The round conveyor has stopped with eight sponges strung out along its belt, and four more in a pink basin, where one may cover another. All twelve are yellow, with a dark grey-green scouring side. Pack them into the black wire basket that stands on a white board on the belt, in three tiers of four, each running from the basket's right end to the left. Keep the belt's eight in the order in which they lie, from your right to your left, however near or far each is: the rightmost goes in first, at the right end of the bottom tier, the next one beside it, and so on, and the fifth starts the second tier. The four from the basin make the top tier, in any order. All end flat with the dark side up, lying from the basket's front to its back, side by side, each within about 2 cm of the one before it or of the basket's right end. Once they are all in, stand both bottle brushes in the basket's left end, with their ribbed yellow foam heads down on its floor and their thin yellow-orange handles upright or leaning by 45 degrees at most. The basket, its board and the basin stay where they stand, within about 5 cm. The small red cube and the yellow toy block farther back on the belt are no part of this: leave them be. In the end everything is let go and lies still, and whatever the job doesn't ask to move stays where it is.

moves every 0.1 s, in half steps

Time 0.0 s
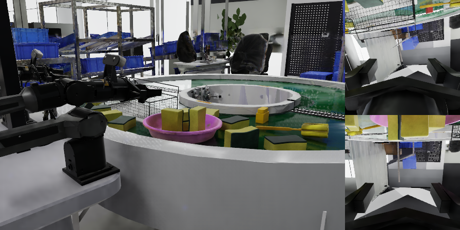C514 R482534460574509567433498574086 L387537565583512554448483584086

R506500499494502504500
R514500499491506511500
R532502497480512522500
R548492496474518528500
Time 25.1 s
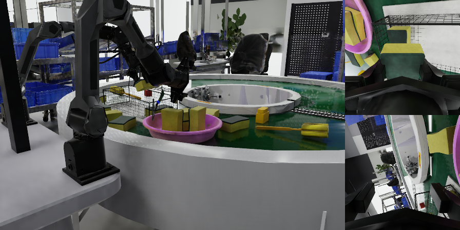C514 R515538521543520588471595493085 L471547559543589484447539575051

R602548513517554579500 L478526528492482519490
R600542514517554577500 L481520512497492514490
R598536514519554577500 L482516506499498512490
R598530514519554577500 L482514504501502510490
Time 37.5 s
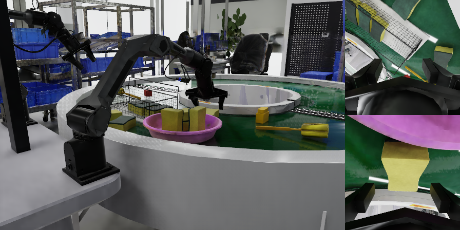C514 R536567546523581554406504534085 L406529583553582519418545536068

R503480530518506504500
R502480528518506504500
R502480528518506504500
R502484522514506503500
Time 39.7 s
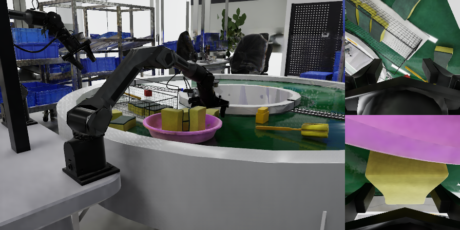C514 R540576553525576560408501538085 L406529583553582519418545536068

R496494504
R496496504500498498460
R498496502500498498460
R500496502500500498466
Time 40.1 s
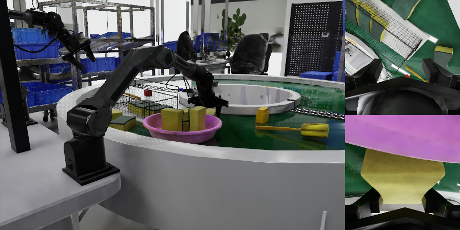C514 R539576554525576560407501537052 L406529583553582519418545536068

R500496500500500498484
R500496500500500500486
R502498500500500500486
R502498498500500500486
R500490498 L522498494492502495516
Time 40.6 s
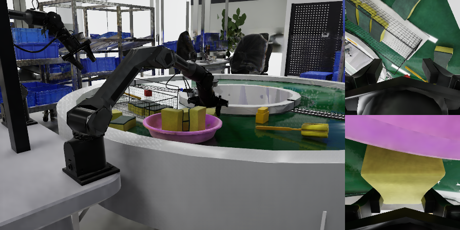C514 R539576554525576560407501537051 L406529583553582519418545536068

R500482496 L545498486483504491516
R493452493507510513490 L594496468467508485509
R485422487516518525490 L630494451450510478500
R473406486526534550490 L653490437440508475500
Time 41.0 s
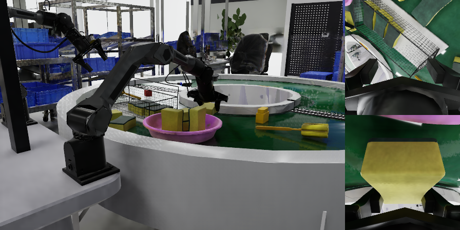C514 R538567554524574563410494542051 L422529579560580503423556531084

R463408485536544569490 L659488428434508476500
R449420486539550583490 L658480422434506476500
R439432489538548589490 L656474421434506476500
R429440494536546595490 L652466419432504476500
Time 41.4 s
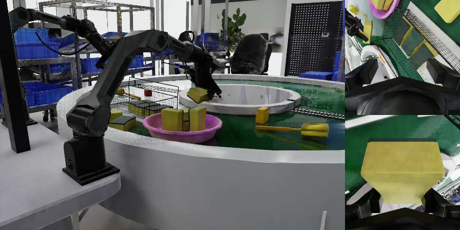C514 R532552553515568572435452559051 L449530569568570476430571510084

R423444494534542597490 L652458419432504474500
R419448495531538602490 L650448419432502474500
R415452497529534604490 L648440417431502472500
R413454495525532606490 L636432420431502472500
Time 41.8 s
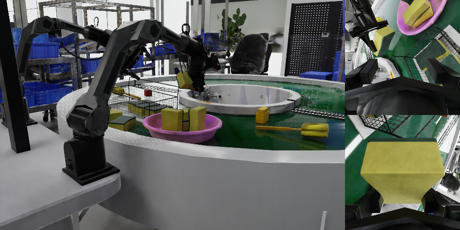C514 R521541553502559581483420558051 L476531559574551457437576484084

R413456493523530608490 L624426423433502472500
R417458493521524603490 L587422436446502475500
R421458493520518599490 L554420447458504477500
R435470493517510579490 L519418462472504480500
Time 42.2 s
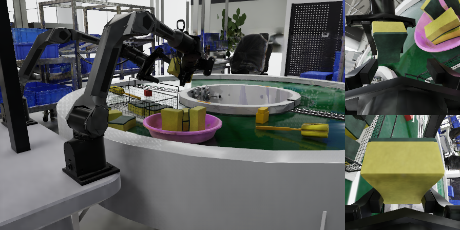C514 R513533551494548588533418547051 L493533553579536450443574463084

R447480494513504561490 L497416470482506481500
R462492497509498539490 L488416475489508483500
R470500499506492526490 L484418475491508485500
R474504500504490520490 L484418475491508485500
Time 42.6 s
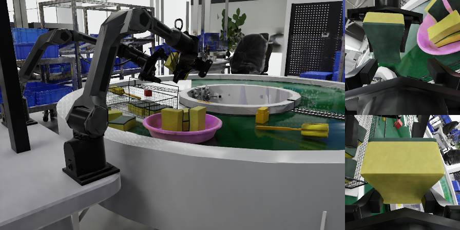C514 R511530551492544590547422542051 L494533553580534450444573461084

R474506500504490518490 L484418475491508485500
R474506500503490516490 L484428475493510487500
R476506500503488514490 L484446479495508490500
R478508500503490512490 L489470487498506494500
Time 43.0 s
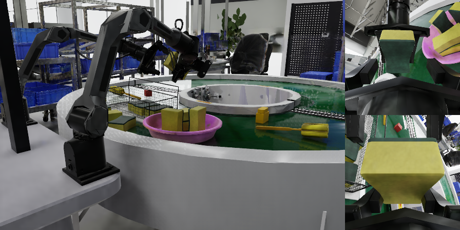C514 R509529551489542590549424542051 L493523550580527447448575460084

R484510499501492510490 L496490496
R490510501501494506490
R496508500 L500506502
R498504500 L500506504
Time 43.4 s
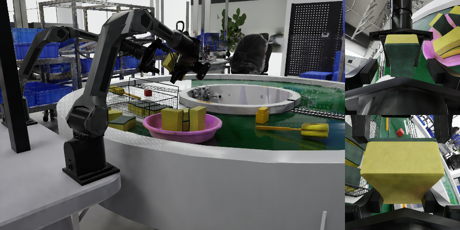C514 R507531551485541590551425543051 L492522549580526446448575460084

L500506502
L500506502
L500504502
L500504502
L500504502
L502504500
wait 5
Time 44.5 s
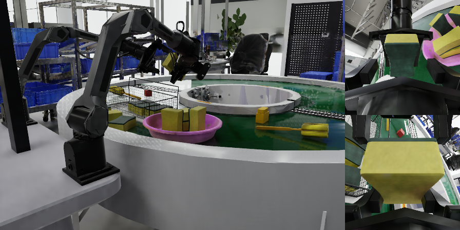C514 R507531551485541590551425543051 L492522549580526446448575460084

hold
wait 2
L512502495
L523504488
L542508476500498498500
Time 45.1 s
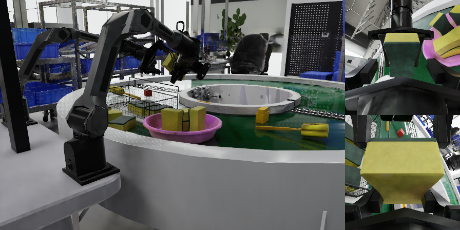C514 R507531551485541590551425543051 L494523549580526445448575460084

L555508467
L548508472
L537502481
L519498492
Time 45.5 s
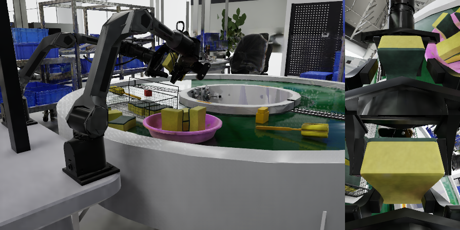C514 R507531551485541590551425543051 L501526544579525445448574459084

L510494499504496498500
L504492500506496498500
L504492500506496498500
L502490500
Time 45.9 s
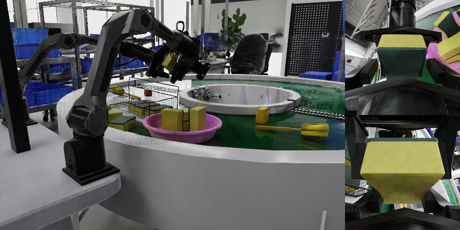C514 R507531551485541590551425543051 L502526544580525446448575458084

L502490500
L500492500504498498460
L500490500502500498460
L498492498502500498465
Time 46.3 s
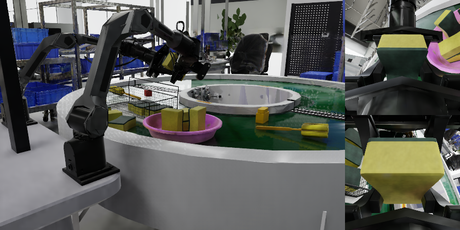C514 R507531551485541590551425543051 L503526544581526447449575458051

L498494498502500498484
L498494498502500498486
L500494498502500498486
L500496498500502498486
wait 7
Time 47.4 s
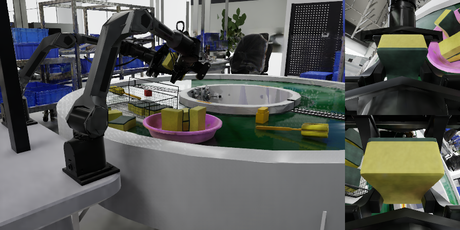C514 R507530551484541590550425543051 L502526544581526447449575459051

R500502500500502500535
R500502500500502500535
R501498492500502500524
R501494484500500500505 L500504502
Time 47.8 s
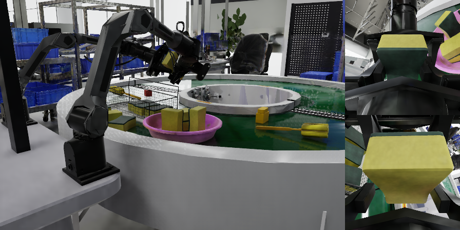C514 R507531550485542590551426543085 L502524544581525446450577460051

R506482455 L489510517512498503490
R510468429 L476514530526498504490
R488484431493494483500 L447526559557502505490
R463510447483486465500 L421540587583504509490
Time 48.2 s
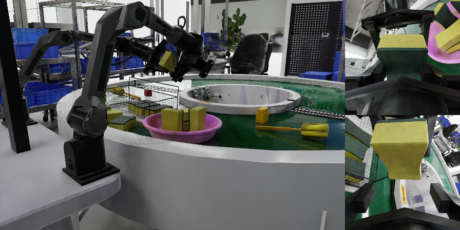C514 R509528541487543589549425544085 L497525548579534450449582475051

R431548464471478438500 L399556609600508514490
R417574471463472419500 L386566618604512519490
R409584474464466405500 L378576621603518527490
R415586471465462399500 L374580623599520532490
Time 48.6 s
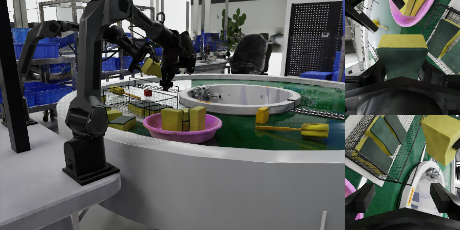C514 R493537536494562578508422562085 L478531564570563467442577526051

R419582467471460396500 L372582625592520538490
R425580466475458394500 L370584627588520541490
R421580465479454393500 L380586619578520542490
R421580463481450393500 L387588612568520542490
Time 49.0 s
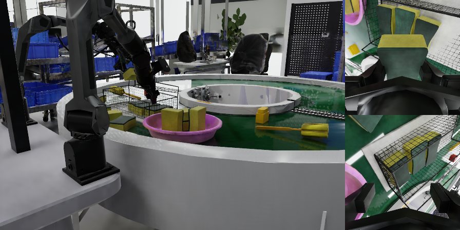C514 R475550530508571570454440565085 L457540581553584490437547561051

R422576458485444393500 L421582587549512532490
R424572456487442393500 L451574562534508523490
R431558462492440400500 L477556542521504512490
R437544469496442406500 L495538535516500505490
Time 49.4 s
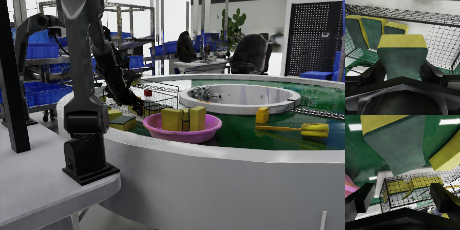C514 R459563520520570568415478547085 L448547586543590497437532570051

R461526485502456428500 L501528534514498503490
R478514500505468443500 L501524534514498503490
R497506508505482463500 L501524532514498503490
R505500512506488471500 L501524532514498503490
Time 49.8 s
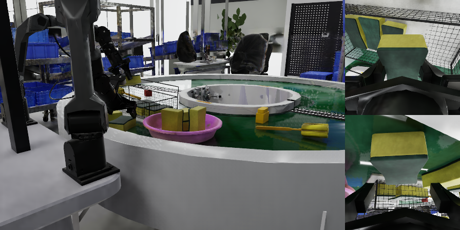C514 R453567517523566571406497534085 L448547587543590500437530571051

R509498513506492477500 L500522528510498503490
R511498513506494481500 L502520518506498501490
R511498513507494483500 L501514510
R511498511505494484500 L500508504
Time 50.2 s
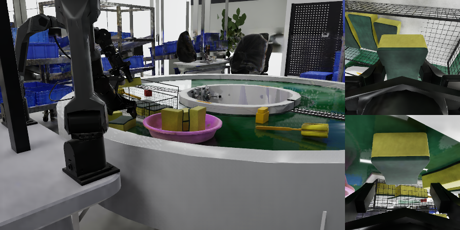C514 R454567517524566571405500532085 L448550590542591503436527572051

R509496511507494485500
R507494511507496489500
R505492508505498494500
R502494506
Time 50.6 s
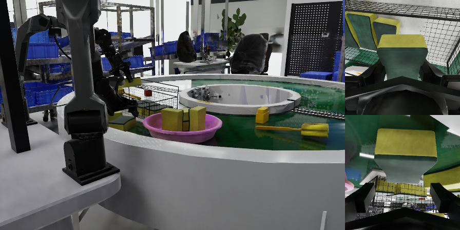C514 R454567518526563573405504530085 L448550590542591503436527572051

R502496502
hold
R502508506
R503518510
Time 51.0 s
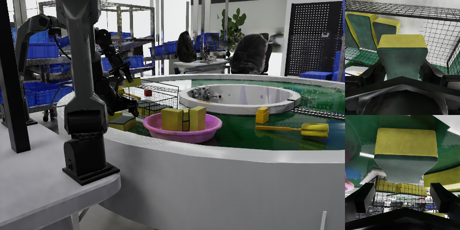C514 R455568519526563573405504530085 L448550590542591503436527572051

R506534518500504504500 L502524506
R508544523501506506500 L507548509504500500490
R510534523502506506500 L505590508
R510520523504504506500 L504618504
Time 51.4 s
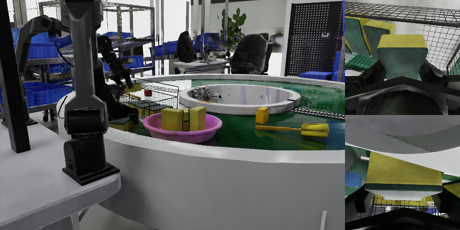C514 R455575520526565572405504531085 L448557591541591505436525573051

R507504517506504503500 L504600500500498498505
R507496513506504501500 L504570500
R505492510 L506528499
R505490510 L506506499
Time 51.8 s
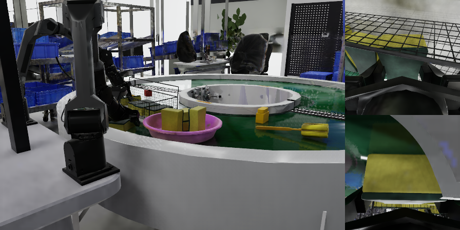C514 R455577521526564572405503532085 L448571591541591505436525572051

R505490508 L506498498
R505490508 L504496498
R504492506502502502460 L502498496498500500518
R504494504502502502460 L502498496498500500518
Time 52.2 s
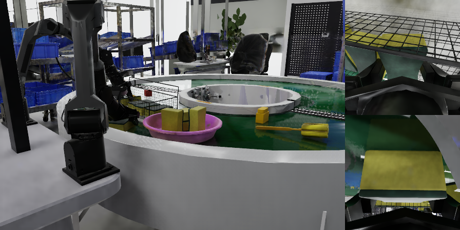C514 R456576522526563573405502532061 L448571591542591505436525572063

R502496502500502502466 L502498498498500500511
R502498500500500502485 L502498498
R500498500500500500486 L502498498
R500498500500500500486 L502498498
